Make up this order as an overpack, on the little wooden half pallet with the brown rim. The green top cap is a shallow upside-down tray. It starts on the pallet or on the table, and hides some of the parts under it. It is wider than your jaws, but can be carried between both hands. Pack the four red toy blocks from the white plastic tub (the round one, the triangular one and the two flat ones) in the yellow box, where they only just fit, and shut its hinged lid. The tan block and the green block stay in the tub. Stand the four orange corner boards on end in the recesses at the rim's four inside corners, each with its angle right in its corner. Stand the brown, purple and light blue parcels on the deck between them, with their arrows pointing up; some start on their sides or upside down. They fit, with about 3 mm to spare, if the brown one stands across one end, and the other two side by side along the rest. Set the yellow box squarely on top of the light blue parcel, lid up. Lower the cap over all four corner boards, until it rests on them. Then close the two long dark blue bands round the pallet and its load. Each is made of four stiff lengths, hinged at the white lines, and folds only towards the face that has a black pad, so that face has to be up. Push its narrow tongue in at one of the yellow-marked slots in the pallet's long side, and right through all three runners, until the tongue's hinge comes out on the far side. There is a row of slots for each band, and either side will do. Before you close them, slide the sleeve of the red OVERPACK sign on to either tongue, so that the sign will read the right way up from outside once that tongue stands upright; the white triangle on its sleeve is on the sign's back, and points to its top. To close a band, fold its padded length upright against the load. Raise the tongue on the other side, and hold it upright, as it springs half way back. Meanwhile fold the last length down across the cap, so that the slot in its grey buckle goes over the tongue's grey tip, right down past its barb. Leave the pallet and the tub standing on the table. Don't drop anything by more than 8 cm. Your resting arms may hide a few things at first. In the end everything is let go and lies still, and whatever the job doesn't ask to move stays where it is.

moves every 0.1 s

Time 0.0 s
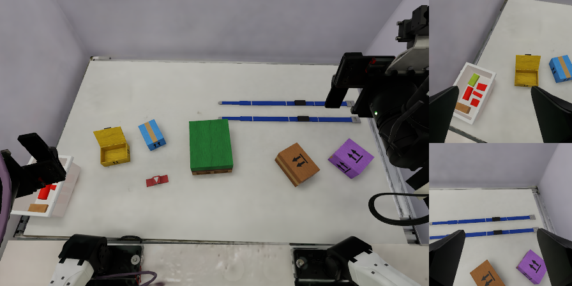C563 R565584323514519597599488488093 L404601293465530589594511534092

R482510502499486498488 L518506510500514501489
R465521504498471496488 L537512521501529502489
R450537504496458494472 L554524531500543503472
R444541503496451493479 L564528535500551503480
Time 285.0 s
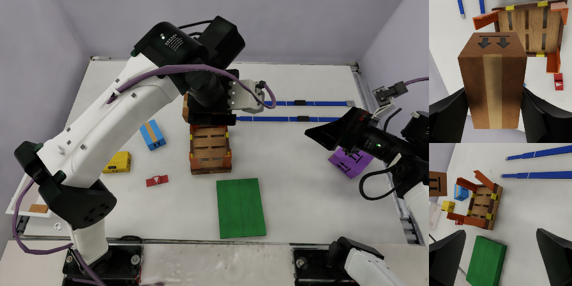C563 R562629319442532574572564528091 L492620332526592529496531405059

R531494507502522505500 L499585496462485494490
R519499508501514503500 L509583499472491495490
R511502509501509501500 L515572491480497497490
R509503509501507499500 L519561485486501497490
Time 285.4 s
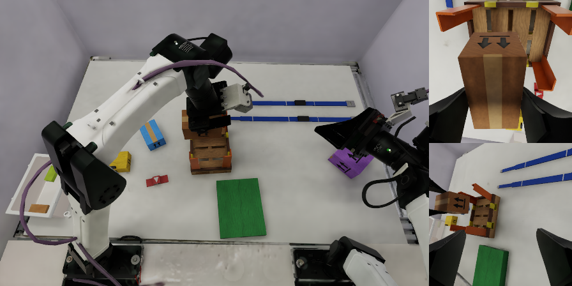C563 R566628319448529580571567522091 L489639334524596511507510401059

R510503508501507499500 L517546485489501498490
R510502508501507498500 L514534486490501498490
R509502507501506498500 L513521489492501497490
R506502506501504498500 L512519488492501497490
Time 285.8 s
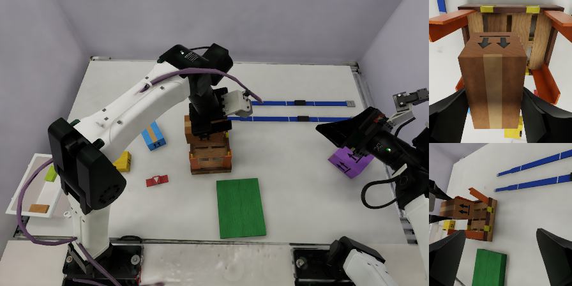C563 R567628320451529582572567519091 L490644334525596510507508401059

R504501504 L510519486491501498490
R502500502 L509520485491501499490
L507519485491501499490
L505517488492501500490
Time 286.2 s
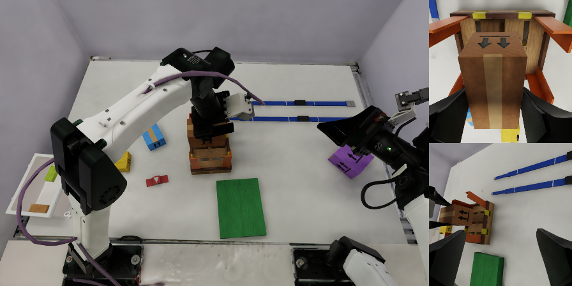C563 R569628321454529584573565518091 L492646332527596505507504400059

L503512493495501500490
L501507498
hold
L499498501
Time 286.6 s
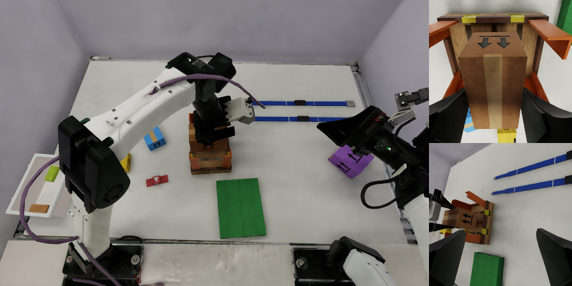C563 R569628321453529583573566518091 L493649330527596502506500400059

L499498501
L499498501
L499498501
L499498501
L499498501
L499498501
L499498501
L499498501
L499498501
L499498501
L499498501
L499498501
L499498501
L502503500
L504506499502499499490
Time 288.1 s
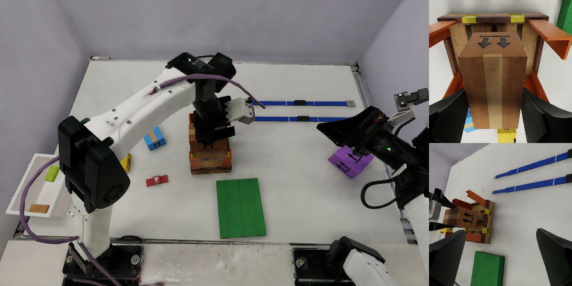C563 R568629321453530583573566518091 L493650330527596502506500400059

L505509498
L504510496
L504505495
L504502495502499499490
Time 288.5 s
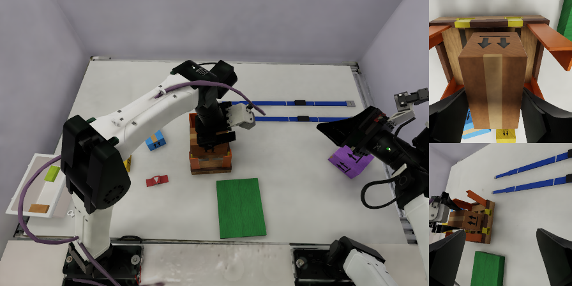C563 R568628321453530583573566518091 L493655329526597500506499400059

L502500494
L502496495502499499490
L501494497
L501492498
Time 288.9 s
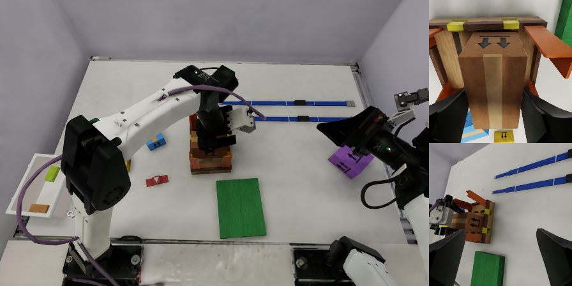C563 R568628321453530583573566518091 L494657328525597500505498400059

L501491499
L500491498
L500491498
L500491498
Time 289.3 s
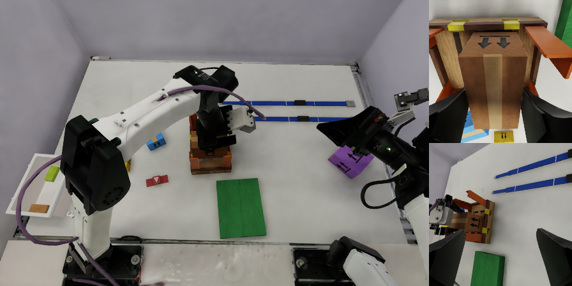C563 R568628321453530583573566518091 L494656328526597500506499400059

L500492499
L500494499
hold
hold
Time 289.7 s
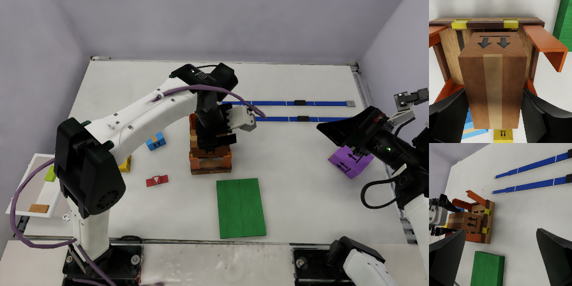C563 R568629321453530583573566518091 L494654328527596502507501400059

L500503500
L500503500
L500502500
L500502500
L500502500
L500502500
L500502500
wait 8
L501505499
L501507499501500501490
L502510498
L502510498502499501490
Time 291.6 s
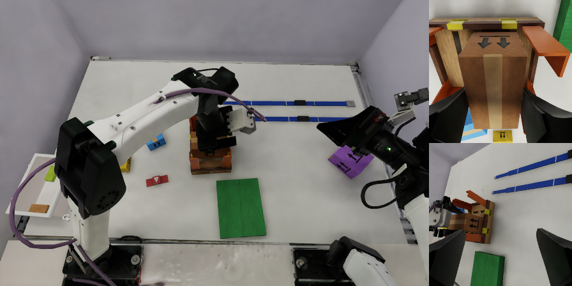C563 R568628321453529583573566518091 L494656327526597502506500400059

L502506499
L501502498502498500490
L500497497503498500490
L499495495503498500490
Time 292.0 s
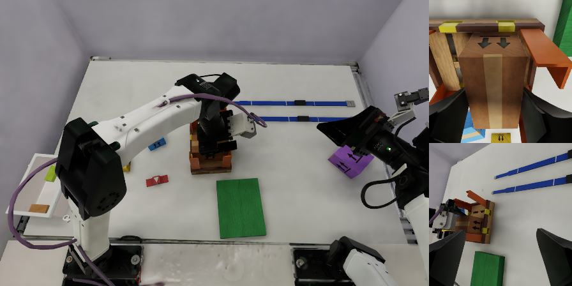C563 R568628321453529583573566518091 L494659326524597503507501400059

L498494493503498500490
L498494492
L499495490
L500496489
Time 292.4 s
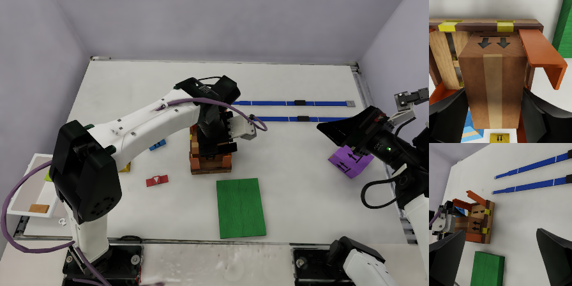C563 R568628321453529583573566518091 L494659325525597506507504400059

L499497487
L499497489
L498499492500500501490
L497502494
